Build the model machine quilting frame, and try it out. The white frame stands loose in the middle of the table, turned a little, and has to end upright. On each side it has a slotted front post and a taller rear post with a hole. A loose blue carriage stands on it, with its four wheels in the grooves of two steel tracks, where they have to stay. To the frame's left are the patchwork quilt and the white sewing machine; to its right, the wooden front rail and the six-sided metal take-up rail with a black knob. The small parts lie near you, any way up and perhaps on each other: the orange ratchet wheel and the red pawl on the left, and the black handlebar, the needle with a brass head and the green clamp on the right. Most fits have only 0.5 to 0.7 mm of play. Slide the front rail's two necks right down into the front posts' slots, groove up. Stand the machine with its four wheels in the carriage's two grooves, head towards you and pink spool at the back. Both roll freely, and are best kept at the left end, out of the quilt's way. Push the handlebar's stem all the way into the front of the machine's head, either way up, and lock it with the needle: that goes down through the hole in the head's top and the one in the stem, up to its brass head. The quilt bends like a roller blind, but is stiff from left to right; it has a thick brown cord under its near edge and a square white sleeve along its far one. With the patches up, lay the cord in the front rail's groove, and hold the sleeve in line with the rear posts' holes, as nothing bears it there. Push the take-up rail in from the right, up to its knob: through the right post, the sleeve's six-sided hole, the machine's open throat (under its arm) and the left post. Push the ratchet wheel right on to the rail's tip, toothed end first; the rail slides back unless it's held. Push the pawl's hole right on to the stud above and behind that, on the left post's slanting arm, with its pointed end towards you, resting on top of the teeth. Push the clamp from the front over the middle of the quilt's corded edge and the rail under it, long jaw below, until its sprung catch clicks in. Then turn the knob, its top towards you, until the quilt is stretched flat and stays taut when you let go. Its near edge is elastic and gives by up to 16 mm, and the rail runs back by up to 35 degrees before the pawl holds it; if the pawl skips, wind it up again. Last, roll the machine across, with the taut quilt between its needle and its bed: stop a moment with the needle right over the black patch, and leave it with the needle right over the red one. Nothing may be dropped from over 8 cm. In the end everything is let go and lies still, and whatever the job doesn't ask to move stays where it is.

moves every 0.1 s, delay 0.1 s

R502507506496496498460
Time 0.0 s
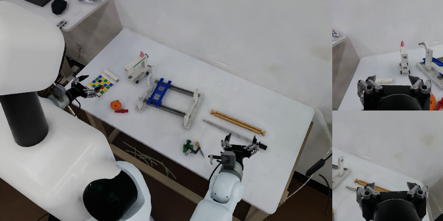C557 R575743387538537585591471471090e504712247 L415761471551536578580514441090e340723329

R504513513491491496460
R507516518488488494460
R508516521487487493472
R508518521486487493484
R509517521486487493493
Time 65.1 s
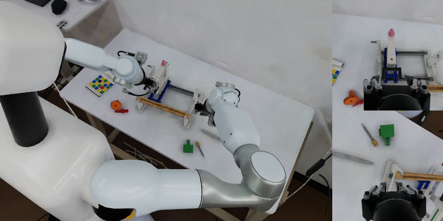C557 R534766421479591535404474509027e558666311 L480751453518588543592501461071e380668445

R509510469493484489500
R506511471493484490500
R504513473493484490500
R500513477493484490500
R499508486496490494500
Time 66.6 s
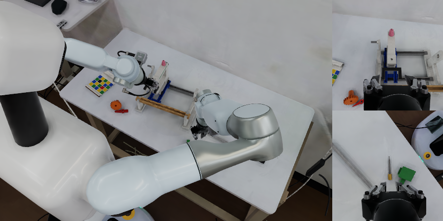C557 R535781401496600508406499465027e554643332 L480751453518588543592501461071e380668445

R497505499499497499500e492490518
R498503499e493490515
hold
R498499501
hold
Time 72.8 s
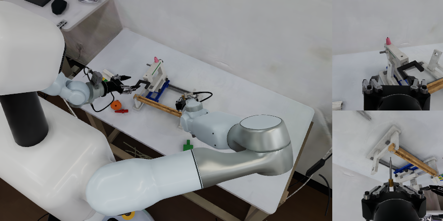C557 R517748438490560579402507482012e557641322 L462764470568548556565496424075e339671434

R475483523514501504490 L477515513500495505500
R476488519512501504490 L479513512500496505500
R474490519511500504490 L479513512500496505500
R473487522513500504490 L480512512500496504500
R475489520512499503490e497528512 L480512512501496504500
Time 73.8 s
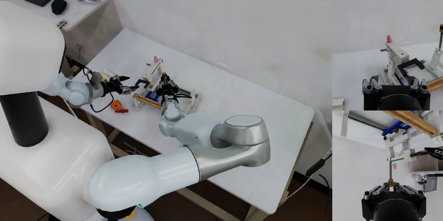C557 R495733459488518598401503487012e553663335 L461765470567548556565497424075e339671434

R481494514508500504490 L481511512501496504500
R485494512507500503490 L481511512500496504500
R487495509506500502490e494526499 L481511512500496504500
R489501507504500501490e494531494 L481511512500496504500
R494506505503501502490 L482510512501496504500
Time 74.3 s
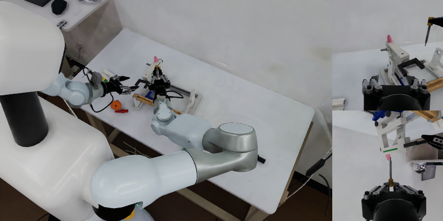C557 R489730465488506599401500488012e550677336 L461765470567549556565497424075e339671434

R496507504503501502490 L482510512501496503500
R493504505503500501490e493522495 L482510512500496503500
R493504505e493525492 L482510512500496504500
R496505504502500502490 L482510512501496504500
R498504503503500501490 L489505507
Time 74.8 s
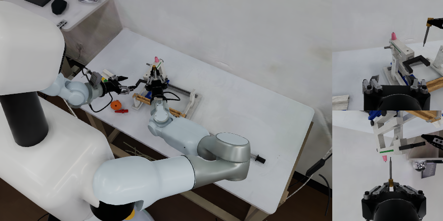C557 R487733467489502599401499489012e547687334 L455768474563551559569500427073e338671434

R496502502 L502500498
R496500501e497510496 L502500498499501500514
R498499501e498508495
L501498501500500500496
L500498502501500500488
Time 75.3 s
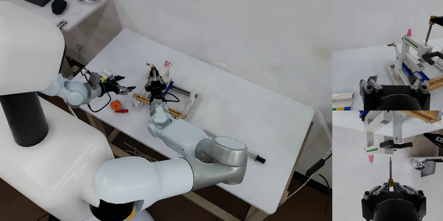C557 R486734467488500599401499488012e546690333 L455768473563551558568499427082e338671433

L500499501500500500490
hold
hold
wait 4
R503500500500502500490
R506500500500505500490
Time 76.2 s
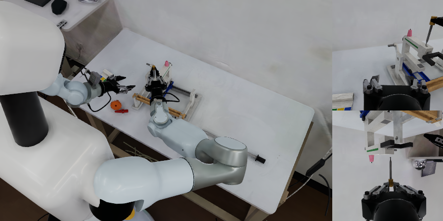C557 R487733467489500599401499489013e545691333 L455768474563551558568499427072e338671433

R506500500500505500490
R501500499500503500490e495516490
Re496515490
R500501498
R500501499
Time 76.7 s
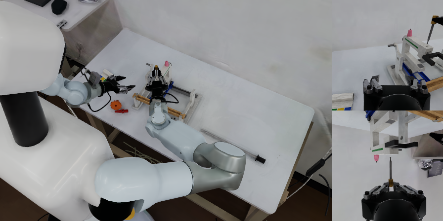C557 R489734467495500600400500495013e544694331 L455768474563551558568499427072e338671433

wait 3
R498502500
R498504500
R499504501
R499503501e496511493
R498502501e495513491
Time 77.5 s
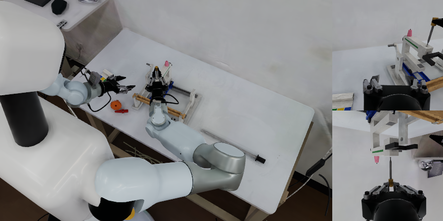C557 R488734467494500600400500494013e544696330 L455768474563551558568499427072e338671433

R501504499
R502504499
R501504500
R501503501e496509494
R500503501e495510493
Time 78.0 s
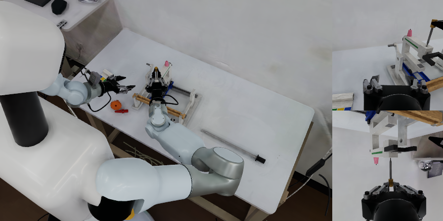C557 R489736467494500600400500494013e543699328 L455768474563551558568499427072e338671433

R501504500
R501505500
R500503500
R499503500
R498505501e494510495
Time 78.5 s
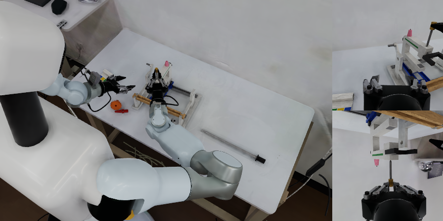C557 R489737467495500600400500495013e541702326 L455768474563551558568499427072e338671433

R498507501e493513494
R500507500
R499507500
R499507501
R499507501
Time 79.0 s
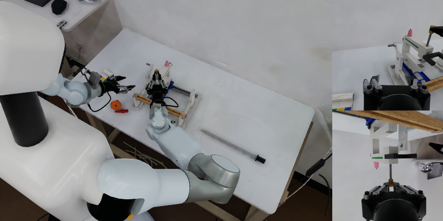C557 R489740467495500600400500495013e539705324 L455768474563551558568499427072e338671433

R498507501e493510495
R498508500e492512494
R499508500
R499508500
R499507501
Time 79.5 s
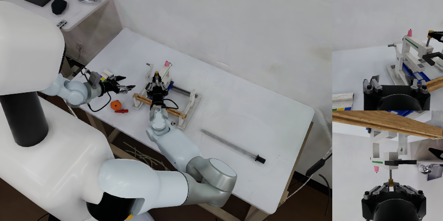C557 R489743467495500600400500495013e537708323 L455768474563551558568499427072e338671433

R499507501
R499507501e493509496
R498508500e492511494
R499508500
R498508500
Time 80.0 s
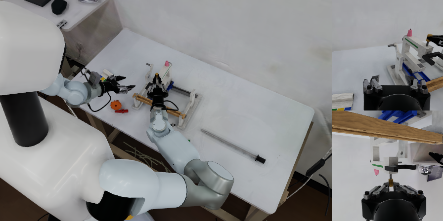C557 R489747467495500600400500495013e535711321 L455768474563551558568499427072e338671433

R499507501
R498507501
R498506501e492509496
R498507500e491510494
R499505500
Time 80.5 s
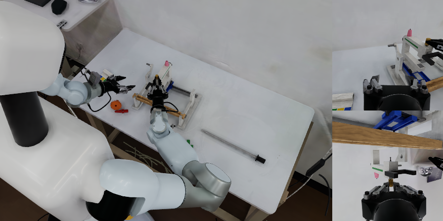C557 R489750467495500600400500495013e533713321 L455768474563551558568499427072e338671433

R499503500
hold
hold
R499500501500500500514
R499500501500500500511
R499500500500500500509
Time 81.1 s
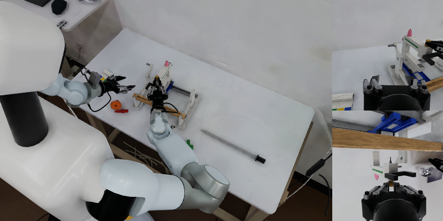C557 R489750467495500600400500495021e532715320 L455768474563551558568499427072e338671433

hold
hold
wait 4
R500500492
R500500485
R502502483
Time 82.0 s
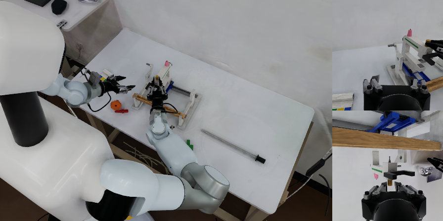C557 R488750465495500600400500495022e532715318 L455768474563551558568499427072e338671433

R502503488
R502502490e498504486
R501501490e497505486
R503501490
R503500492
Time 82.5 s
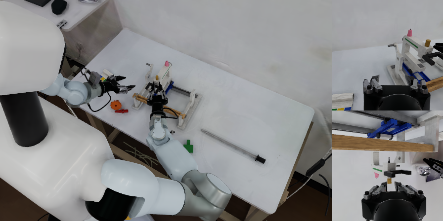C557 R488751460495500600400500495022e533716313 L455768474563551558568499427072e338671433

R503500492
R502500492
R502500494e497504489
R502500497e497504492
R503500498
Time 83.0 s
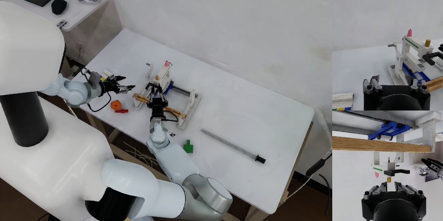C557 R489751457495500600400500495022e533716310 L455768474563551558568499427072e338671433

hold
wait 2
R514504494
R525507489
R525509490
R513515496
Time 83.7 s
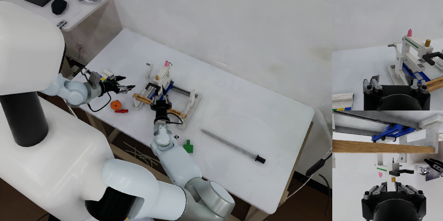C557 R495752454495500600400500495022e533716307 L455768474563551558568499427072e338671433

R503519500e488512497
R499519501e486514497
R495510503
R491503505
R493499505
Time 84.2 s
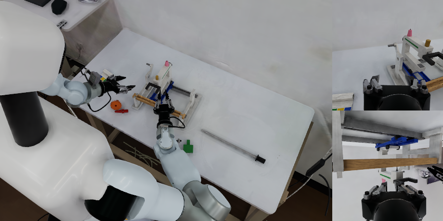C557 R495758455495500600400500495022e530719305 L455768474563551558568499427072e338671433

R493500504
R493500504e490509498
R492500504e489510497
R493500503
R493501504
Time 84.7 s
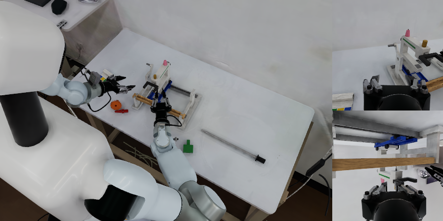C557 R492758456495500600400500495022e527721306 L455768474563551558568499427072e338671433

R492500504
R494500503
R496500502
hold
hold
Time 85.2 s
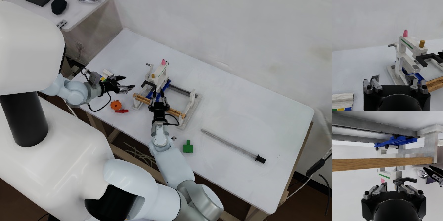C557 R490758457495500600400500495022e527722306 L455768474563551558568499427072e337671433

hold
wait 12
R512496491499501502500 L496501504501504503460
R523492481498501505500 L492503508501508507460
R525494481498502504500 L490502511501506506469
R529502482496503507500 L491502512501507507488
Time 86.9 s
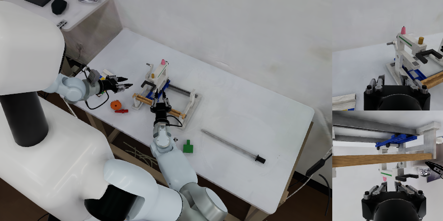C557 R495756453496502600400496496022e529720302 L453768476564555554562504422034e336668433

R531507482494504513500 L489506511501510510500
R531506484495504511500e501496476 L488502515502508508500
R530506483495504510500e500497475 L488502514501508508500
R533508481494505513500 L487505513501510510500
R530507483495505510500 L489503515502507508500
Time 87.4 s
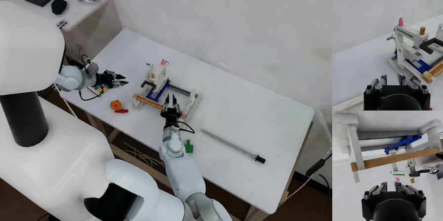C557 R508759445500511599404473503022e532716292 L448771479563565542545513412032e333663432

R530506483495505510500 L489503514501508508500
R530507481495504513500 L488505512500511510500
R530506483496504510500 L488502516502508509500
R531507483495504510500 L489503515502507508500e500498501
R531507481494505513500 L489506511501510510500e502499502
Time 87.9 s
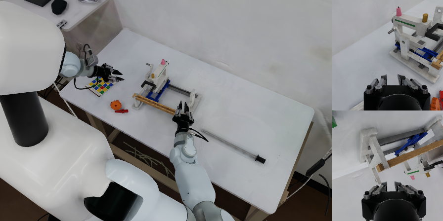C557 R520763438503520598411455512022e535711284 L443773484559574533528520406032e333659433

R531505483495505510500 L491503513501508508500
R530505483496505510500 L492501514501509507500
R532507481496506512500e502491484 L490503514500512508500
R529506483496506510500 L489504514500509507500
R530506483496507510500 L489504515501509506500
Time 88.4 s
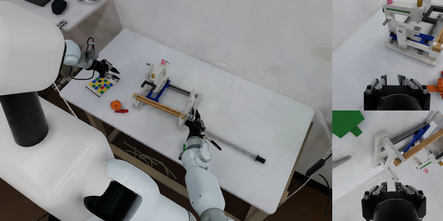C557 R534766430507529596424440524022e537706278 L438775490553581523508523403032e336658435

R532506482495507512500 L489505513500512507500
R529505483496506509500 L490503514500510506500
R530505483497507509500 L490502515500510505500
R531508481495508512500 L488505513499513506500
R530506483496507509500 L489504514500510505500
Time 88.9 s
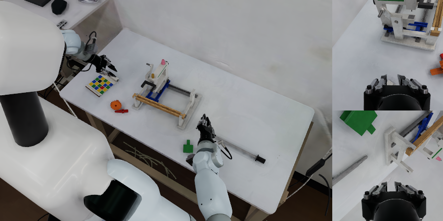C557 R547770423510538592441428536022e539702273 L432777494548587510484520403032e342656438

R532504483496507509500 L490504515500510505500
R532508480495508512500 L488506513499513506500
R531505483496507509500 L490504514500511505500
R531506483497507508500 L488504515500511505500e517508506
R533508481496509511500 L487506513498513506500e522511507
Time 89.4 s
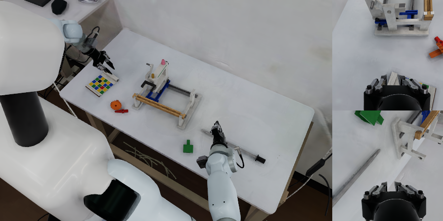C557 R559773415513546588460421547022e540697270 L427779499541591499462516409032e352657442

R531506483496508509500 L491505513499510504500
R531504483497508508500 L491504514500510504500
R533506481496510510500 L487506513499512506500
R530506482496509508500 L489506513499510505500
R530505483497509508500e498499496 L489506512500509505500
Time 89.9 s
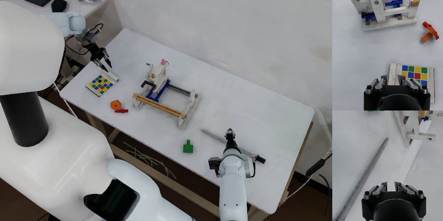C557 R573776407517554583482419556022e541695268 L423780505533594489443510419032e363662445

R532507481497511510500e498500496 L488506510499509505500
R529506484498510508500 L493504508499507504500
R527506484497509508500 L496503506500503502500
R531507481497510510500 L499501503
R530503485498509508500
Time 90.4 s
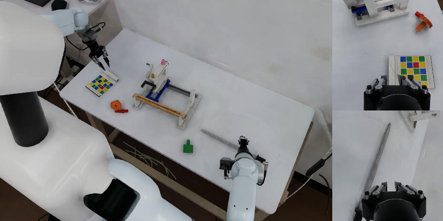C557 R586781399519562576506422562022e541694268 L419782508527595485435506424032e372666445

R530501486498509507500 L502501499
R526502487498509507500 L502501499
R526501488498508506500 L502501499
R520501491498506505500
R517500493499505504500
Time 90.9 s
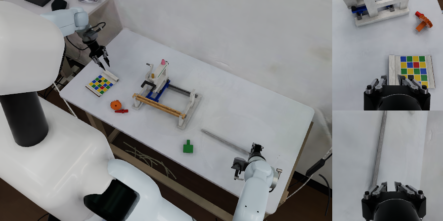C557 R597783393522567571523426564022e541694269 L419782508527595485435506424032e372667445

R513499495500505503500
R511499496500504503500
R509499497500503503500
R509499496500503502500
R509499497499503502500 Le495502499
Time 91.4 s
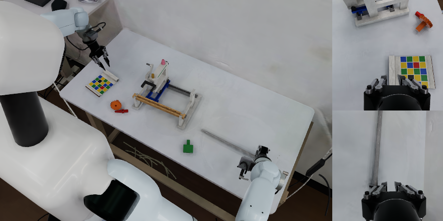C557 R602784390522569569530428563022e542694270 L419782508527595485435506425032e372667445

R509500496499503502500 Le495502499
R508498498
R504499499 L497500501
R502498500 L497500501
R502498501 L498500501
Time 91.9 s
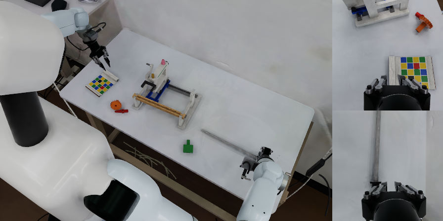C557 R604784389523570567532429563022e542695270 L420782508527595485435506425032e372668445

R502498500
R502498500
R501498500
hold
hold
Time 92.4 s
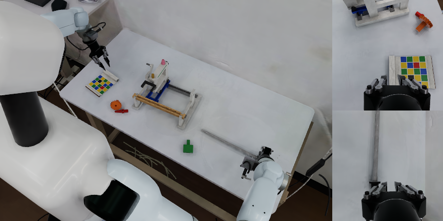C557 R604784390523570568533429562022e542693269 L419782508527595485435506425032e372668445

hold
R498489492500501501511
R495478484500502501511
R494484475499502499508
R492496473
R490504474499501500500
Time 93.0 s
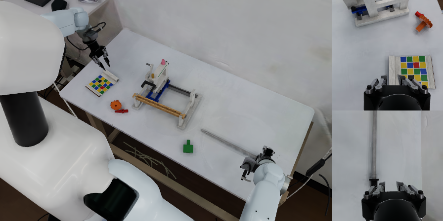C557 R602778383524570567535429561033e543687263 L419782508527595485435506425032e372668445

R493503479
R496503487
R498506492
R498507494
R498508493500501500500
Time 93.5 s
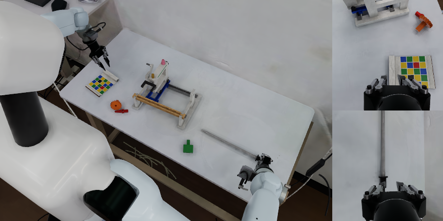C557 R600779377525570567536429561033e542682259 L419782508527595485435506425032e372668445

R498509493
R497509494
R497509494
R496510494
R497508495
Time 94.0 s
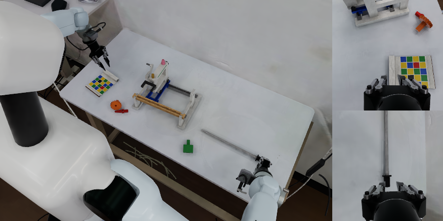C557 R599782375526569567536429560033e542682259 L419782508527595485435506425032e372668445

R497506497
R498504498
R498504499
R498503499
R498503499
R499502499
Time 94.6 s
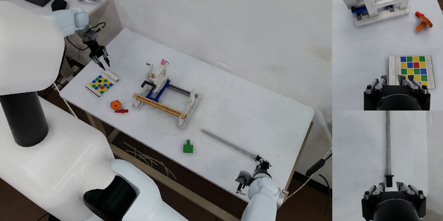C557 R599783374526570567536429560033e542682259 L419782508527595485435506425032e372668445

hold
hold
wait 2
R504507506500501500493 L502510498
R507513511500501500493 L503518496
R507511514500500501495 L504519494500499500500
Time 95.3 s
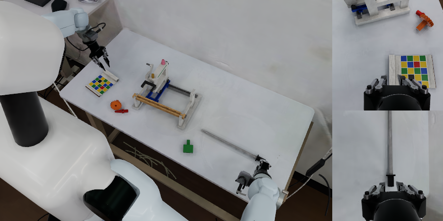C557 R600786375526570566536429561028e541685260 L419785507527595485435506424032e373669445

R506508513 L505514496
R506505512 L505511497
R503506510 L505510497
R502504508 L505508498
R503503506 L504506499
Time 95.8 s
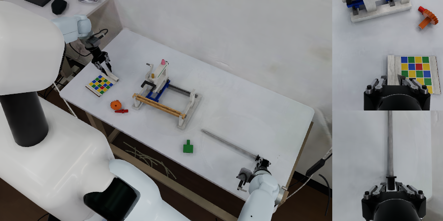C557 R602790379525571566537430561027e540692264 L420791506527595485436506424032e375673444

R503503506 L504506499
R503503507 L504507499
R502503507 L505507499
R501501505 L504504499
R501500503 L503501499
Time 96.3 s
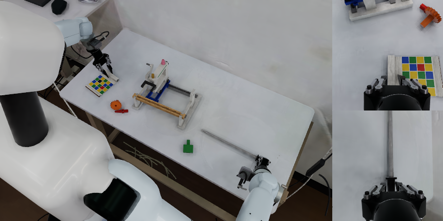C557 R603792381525570566537430561027e540695267 L421794506527595485436506424032e377676443

R501499502 L502500500
hold
hold
L502500499
L502500499
